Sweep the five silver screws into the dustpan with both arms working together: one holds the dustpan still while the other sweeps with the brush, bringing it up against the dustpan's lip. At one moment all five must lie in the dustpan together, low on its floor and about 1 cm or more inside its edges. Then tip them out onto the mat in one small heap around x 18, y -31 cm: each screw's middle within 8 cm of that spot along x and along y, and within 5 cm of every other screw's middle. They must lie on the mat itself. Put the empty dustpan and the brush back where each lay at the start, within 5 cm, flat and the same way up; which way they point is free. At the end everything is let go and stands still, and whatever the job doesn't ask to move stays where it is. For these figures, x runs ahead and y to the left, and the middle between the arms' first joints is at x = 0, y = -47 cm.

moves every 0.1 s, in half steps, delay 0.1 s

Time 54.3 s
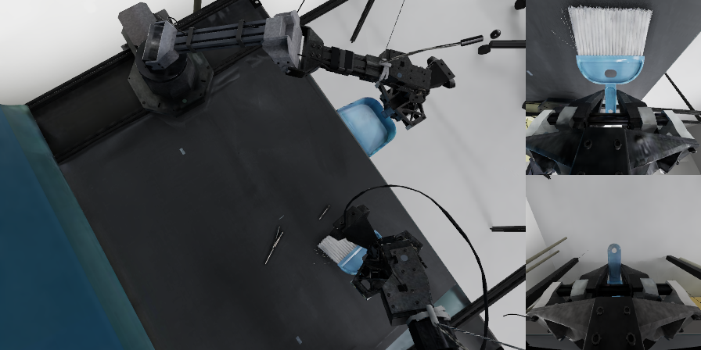C580 R589713338510599507552501414022 L561679231521595477575500566024

R498488477 L456512543488498490490
R498488477 L450508551493498493490
R498488477 L447506554495498497490
R498488477 L449504553495498497490
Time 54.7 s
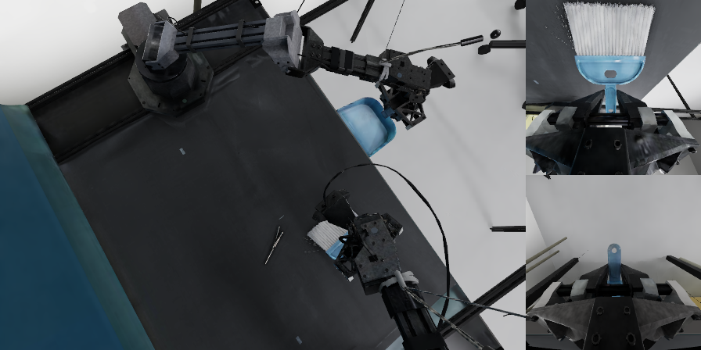C580 R589713338510599507552501414022 L554680239526592471575499567024

R498488477 L454504546493498496490
R498488477 L457506541493498496490
R498488477 L464504534494500494490
R498488477 L467502529496500495490
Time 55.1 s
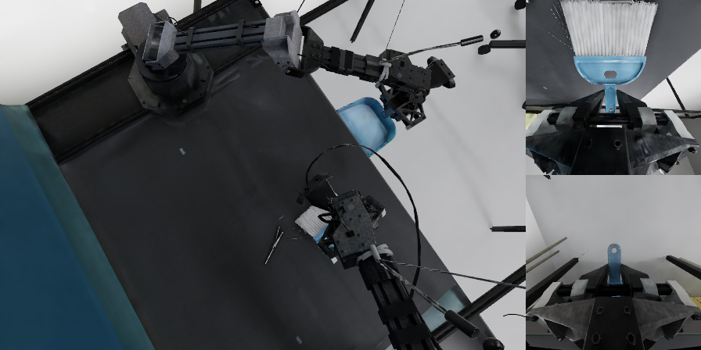C580 R589713338510599507552501414022 L547681247529590468574500567024

R498488477 L479504518
R498488477 L485504509
R498488477 L502484494
R498488477 L512462481
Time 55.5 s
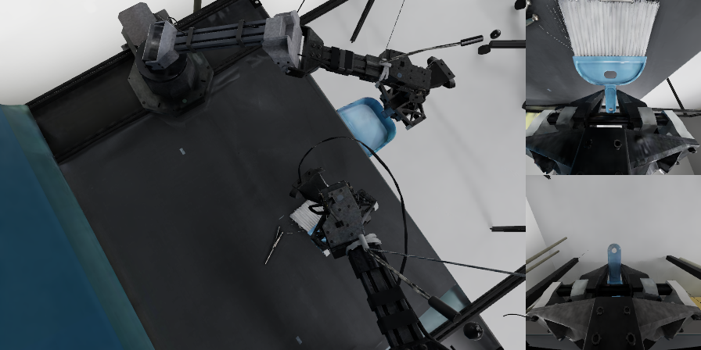C580 R589713338510599507552501414022 L545681249530589466574500567024

R498488477 L489464462509506508490
R498488477 L464478448521514516490
R498488477 L460492458521514516490
R498488477 L450496456521512516490
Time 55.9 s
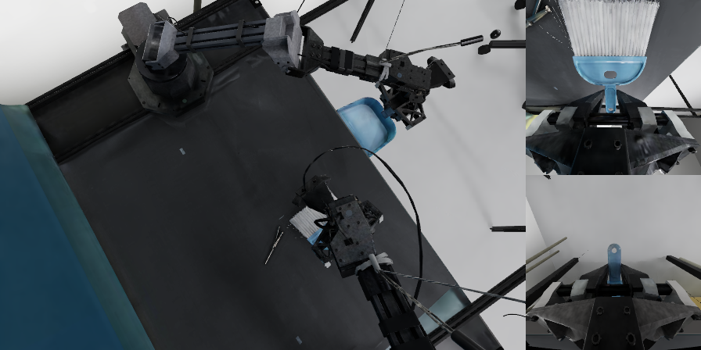C580 R589713338510599507552501414022 L543677243524593471578499562024

R498488477 L442498449524514518490
R498488477 L451500454521512516490
R498488477 L448502452519512515490
R498488477 L444508447520516513490
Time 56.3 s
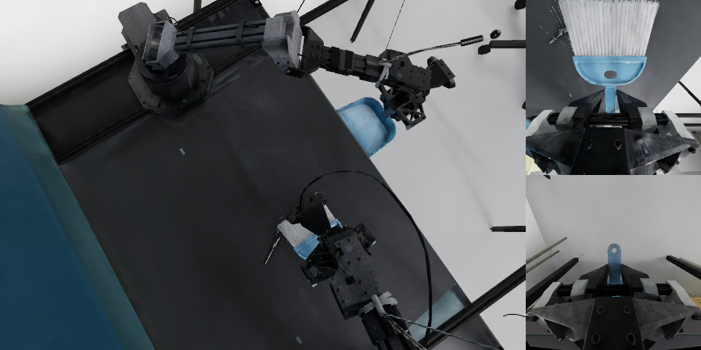C580 R589713338510599507552501414022 L535677235513597482583499555024

R498488477 L444508447520516513490
R498488477 L440512445519514512490
R498488477 L440514442519516512490
R498488477 L439516440520518510490
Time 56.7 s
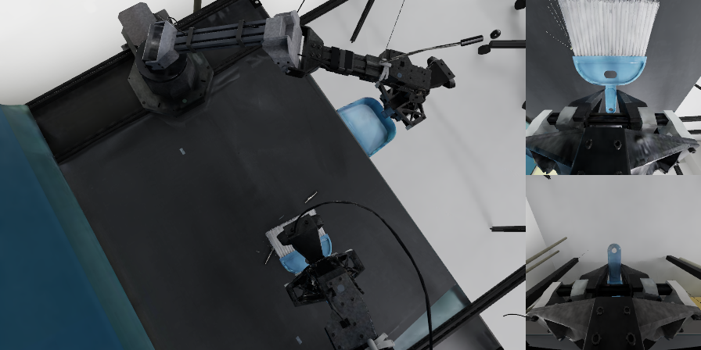C580 R589713338510599507552501414022 L526678226505600493589499545024

R498488477 L457512456512510508490
R498488477 L459516457511510505490
R498488477 L455520452513514506490
R498488477 L441522443516514505490
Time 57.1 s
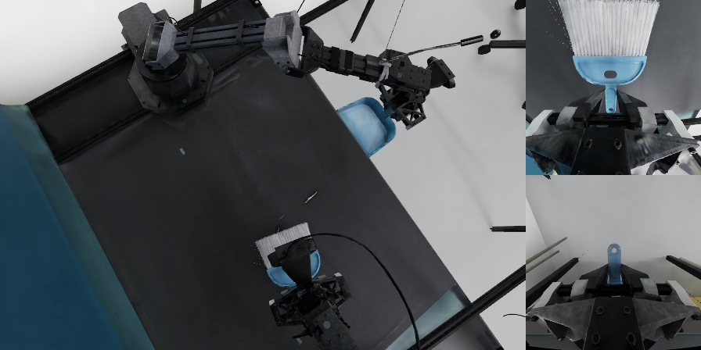C580 R589713338510599507552501414022 L517680219500600502594499535024

R498488477 L456516458511508505490
R498488477 L459518457512508503490
R498488477 L456520453515514503490
R498488477 L442522442517514504490
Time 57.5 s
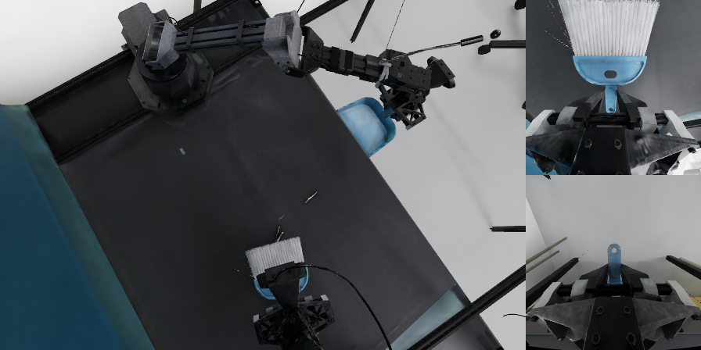C580 R589713338510599507552501414022 L509682211497599511597500526024

R498488477 L457518456511506502490
R498488477 L460518458512506500490
R498488477 L458522454514514500490
R498488477 L448528440517512499490
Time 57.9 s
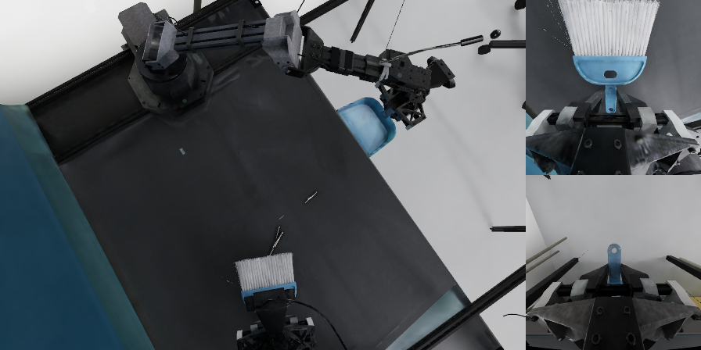C580 R589713338510599507552501414022 L500684203496598520599501516024

R498488477 L463524455511504498490
R498488477 L465526458517504496490
R498488477 L464528460523512498490
R498488477 L460528455523508498490
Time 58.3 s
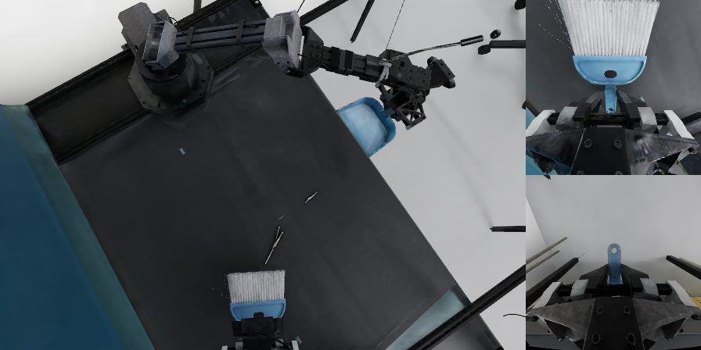C580 R589713338510599507552501414022 L493687196497595530600501506024

R498488477 L461524461531502496490
R498488477 L467520474535504497490
R498488477 L476516482528500497490
R498488477 L483514489533496497490
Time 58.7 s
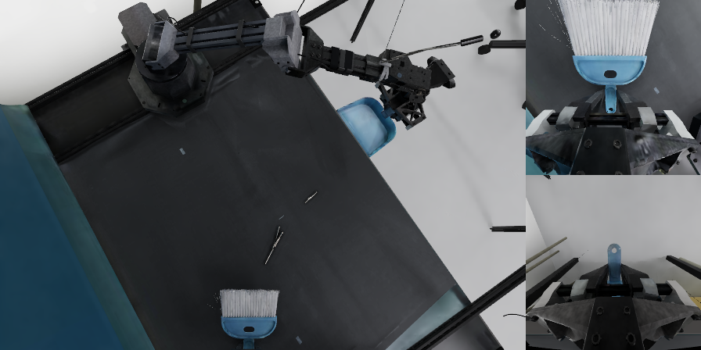C580 R589713338510599507552501414022 L487690189499589546600501500024

R498488477 L490516494540498497490
R498488477 L489518491545498496490
R498488477 L488518490546496494490
R498488477 L489520488545494496490
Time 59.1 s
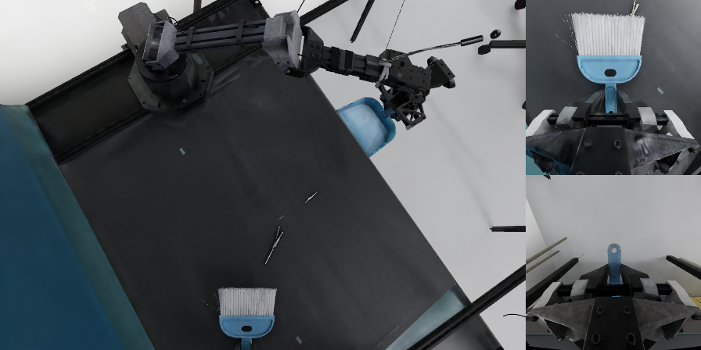C580 R589713338510599507552501414022 L486692189502575566600501497024

R498488477 L489518488545494496490
R498488477 L492514490531496496490
R498488477 L492512490531496496490
R498488477 L494514491537498495490
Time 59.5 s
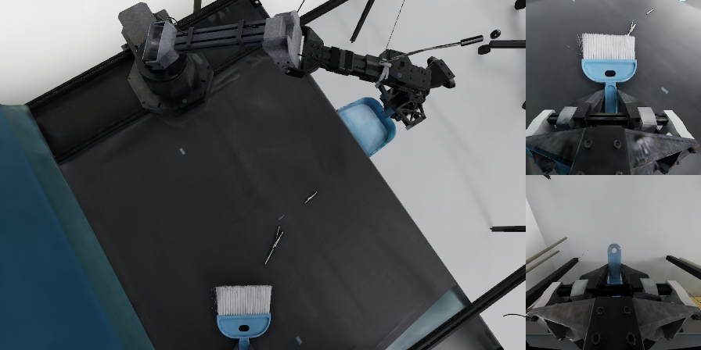C580 R589713338510599507552501414022 L484694188502559581600501497024

R498488477 L494512491531496496490
R498488477 L497508491517496496490
R497488479 L498506492507496497490
R498488477 L500504496
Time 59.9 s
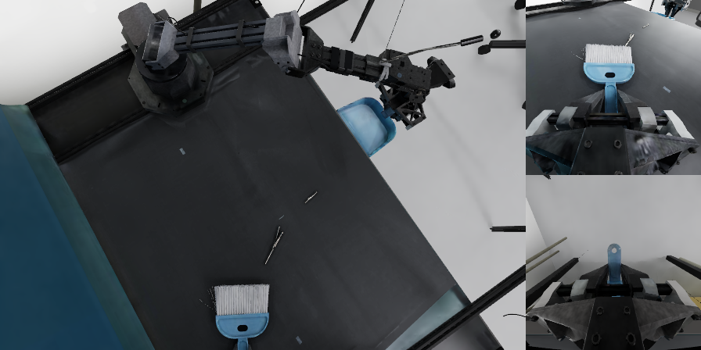C580 R589713338510599507552501414022 L484696187503547588600500497024

R498488477 L501504498
R498488477 L501504498
R498488477 L501504498
R498488477 L502504497
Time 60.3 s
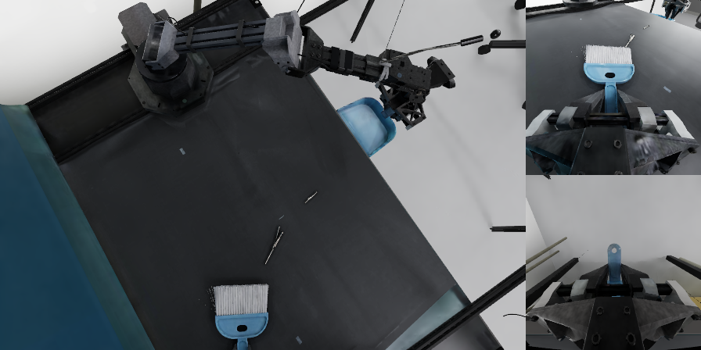C580 R589713338510599507552501414022 L483696187502546589600500498024

R498488477
R498488477
R498488477
R498488477
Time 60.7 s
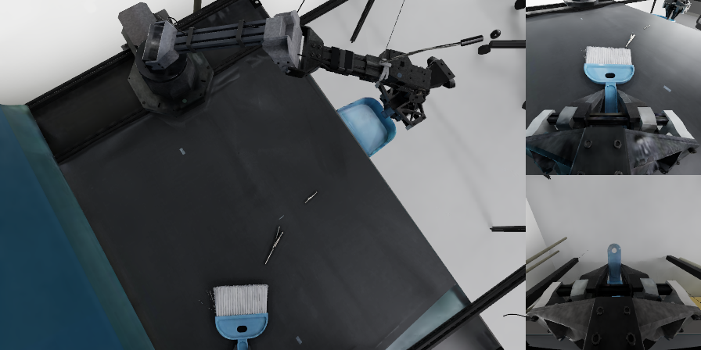C580 R589713338510599507552501414022 L483696187502545589600499498024

R498488477
R498488477 L495480508490512501490
R498488477 L486462515477522502490
R498488477 L479450522470530507490
R498488477 L476446527470532509490
R498488477 L475450524469530511490
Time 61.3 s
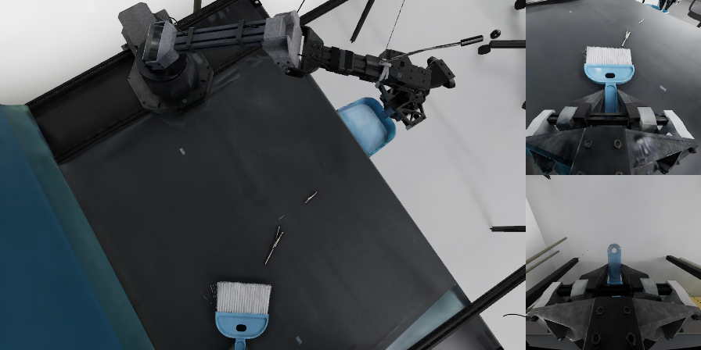C580 R589713338510599507552501414022 L482691188513556582599497487024

R498488477 L473452523471530512490
R498488477 L473454523470532514490
R498488477 L475458524471532515490
R498488477 L472460525471530515490
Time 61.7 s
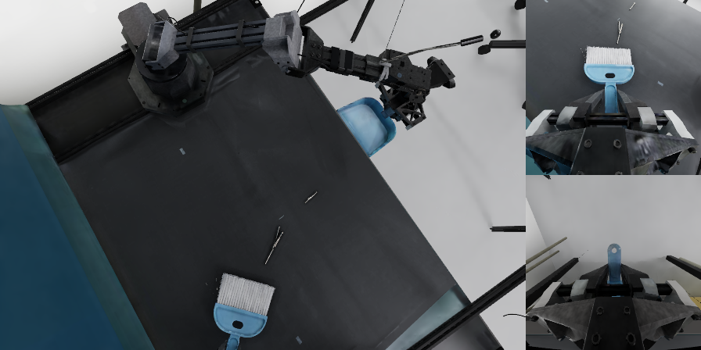C580 R589713338510599507552501414022 L478685191524570567595497469024

R498488477 L472464525473530516490
R498488477 L472466525474530519490
R498488477 L472464525474530519490
R498488477 L471462527474530522490
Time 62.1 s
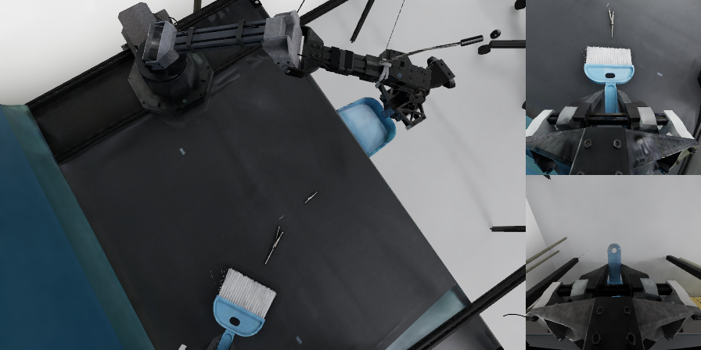C580 R589713338510599507552501414022 L475682195530582549588496452024

R498488477 L470462528476530523490
R498488477 L479470522484520518490
R498488477 L484474514494508513490
R498488477 L487480509500502507490
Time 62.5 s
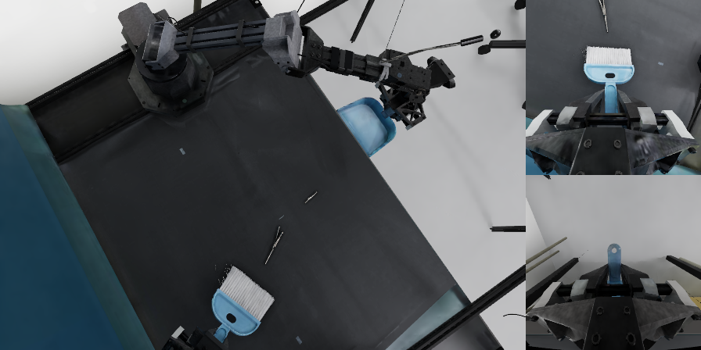C580 R589713338510599507552501414022 L472679198530589533579495439024

R498488477 L487480506500498507490
R498488477 L488480507500498507490
R498488477 L488482507500498507490
R498488477 L490484508503500507490
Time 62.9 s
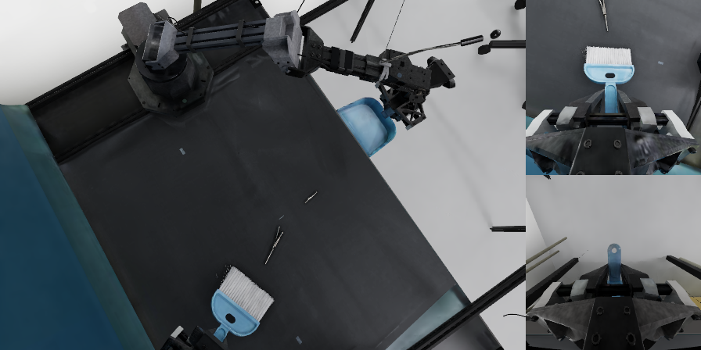C580 R589713338510599507552501414022 L472678198529590532579496439024

R498488477 L494490506
R498488477 L498496503
R498488477
R498488477
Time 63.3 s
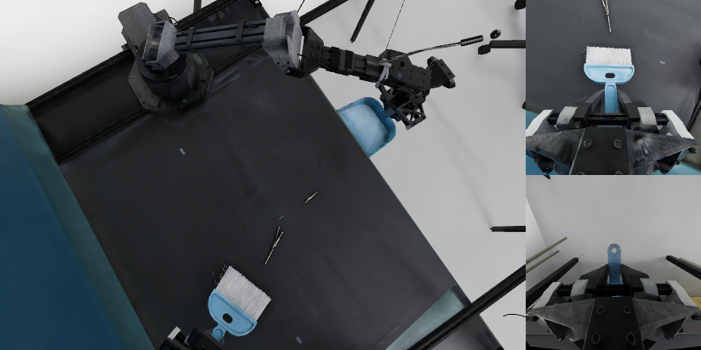C580 R589713338510599507552501414022 L471677198527590533580498440024

R498488477
R498488477
R498488477
R498488477 L511518512497500501490
R498488477 L518536524
R498488477 L533534540490502505490
R498488477 L544524547483500508490
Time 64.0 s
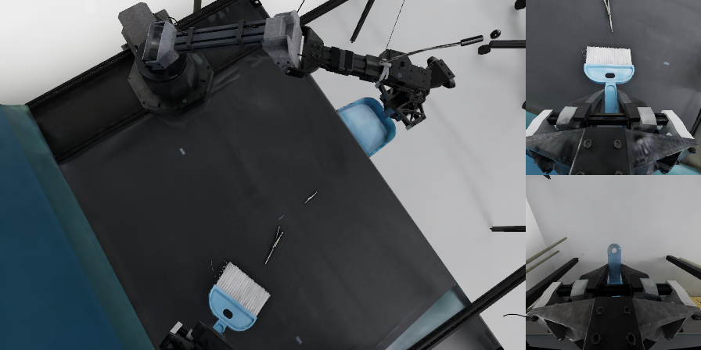C580 R589713338510599507552501414022 L471679201524591532580500440024

R498488477 L550514556485500505490
R498488477 L557512560492502502490
R498488477 L556512557494502498490
R498488477 L553510555
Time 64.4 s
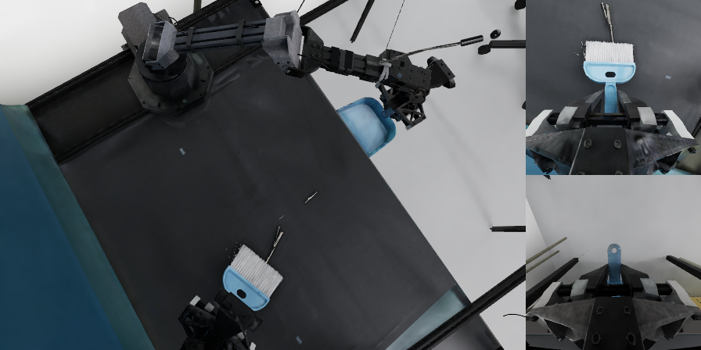C580 R589713338510599507552501414022 L479680212521594526579499439024

R498488477 L553510558496500500490
R498488477 L553508558494500501490
R497488479 L552508560494500501490
R498488477 L553510558493500500490
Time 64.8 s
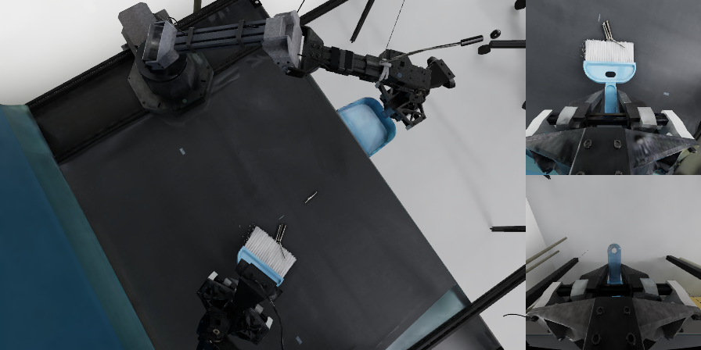C580 R589713338510599507552501414022 L487680223520595525579499439024

R498488477 L551510557492500502490
R498488477 L550510556493500503490
R498488477 L549510557493500503490
R498488477 L548510559493500503490
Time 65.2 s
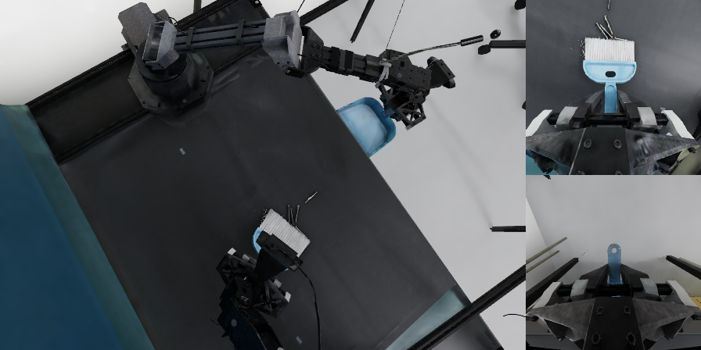C580 R589713338510599507552501414022 L496681233519596522580498440024

R498488477 L545508562493500503490
R498488477 L543512563493500503490
R498488477 L543514563493500503490
R498488477 L543514563
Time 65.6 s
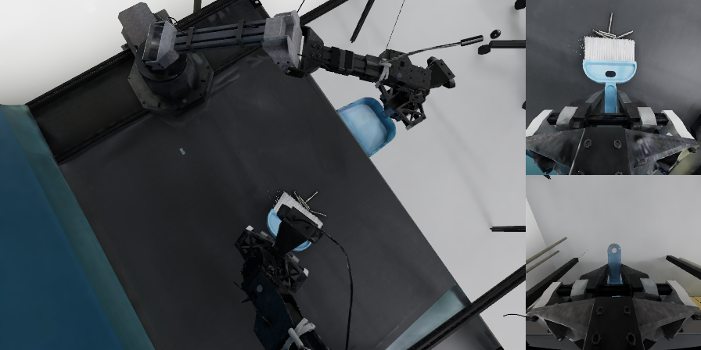C580 R589713338510599507552501414022 L504680244517597519580498440024

R498488477 L543514563
R498488477 L544514561496502502490
R498488477 L543512563
R498488477 L542512565496500502490
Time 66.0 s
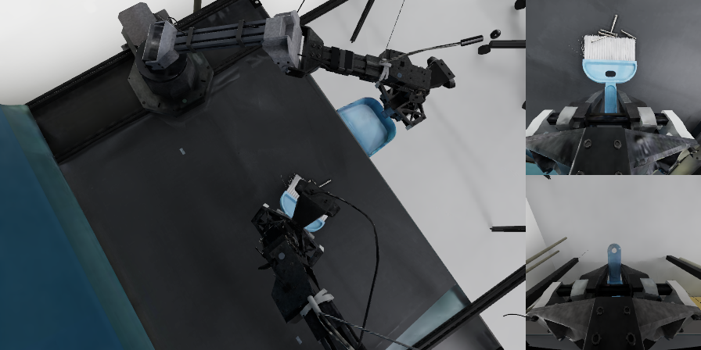C580 R589713338510599507552501414022 L512681255516597518580498439024

R498488477 L543514563494500501490
R498488477 L544514564493500503490
R498488477 L545514562493500503490
R498488477 L546512565
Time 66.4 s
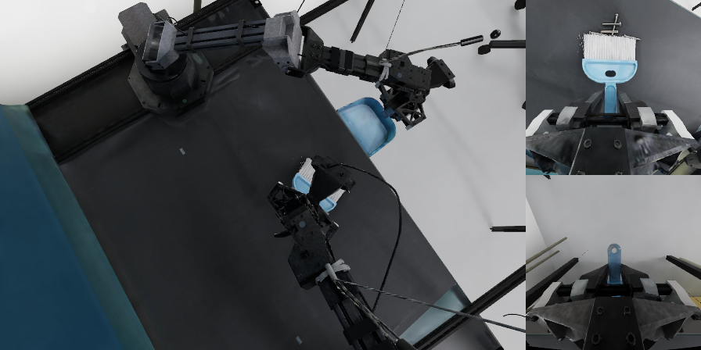C580 R589713338510599507552501414022 L520681267515598516580498440024

R498488477 L544512564
R498488477 L544510564496500502490
R498488477 L544510564
R498488477 L544510564
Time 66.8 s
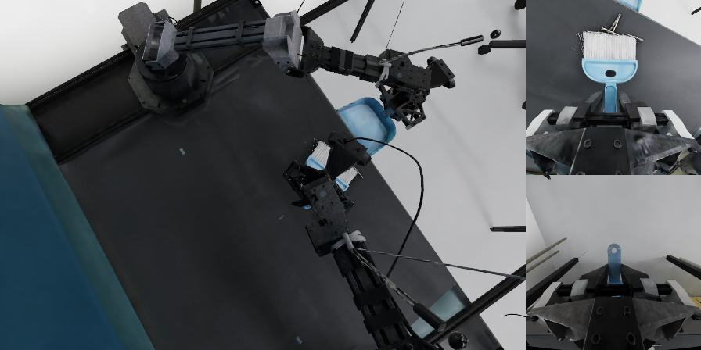C580 R589713338510599507552501414022 L528682278514598514580497440024

R498488477 L544510564496500502490
R498488477 L543510566
R498488477 L544510564497500505490
R498488477 L544510564
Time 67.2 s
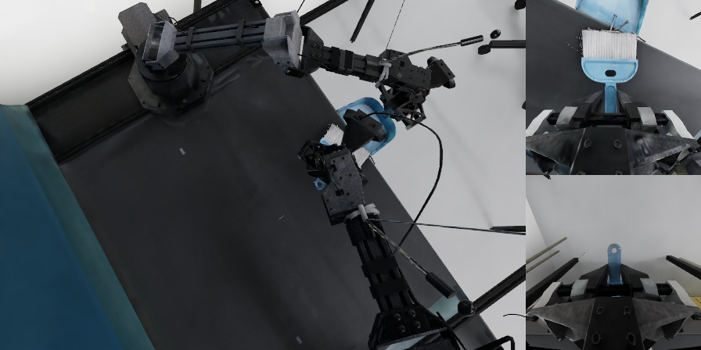C580 R589713338510599507552501414022 L536682289514598513580497440024

R498488477 L545508567498500503490
R498488477 L543506563498500503490
R498488477 L525506542
R498488477 L508508522
